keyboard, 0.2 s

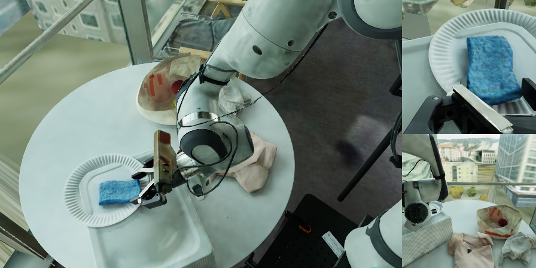R -178 685 362, -84 54 -7, -9 -1 100, 66. Camera 862, 0 78 63, 100 0 0

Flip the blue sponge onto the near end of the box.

> a2 x41
